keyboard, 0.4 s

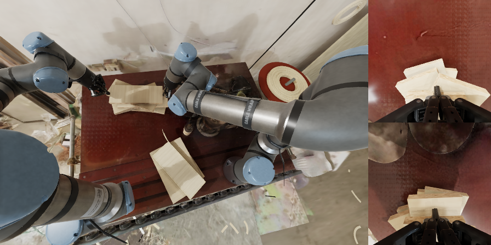R -38 658 395, -28 96 -2, 4 0 -100, 0. L -341 655 381, 29 96 2, -5 0 100, 0. Camera 776, 10 94 33, 99 -11 0

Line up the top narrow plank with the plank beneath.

R> a7 s12 e5 x1 L> a5 w14 e5
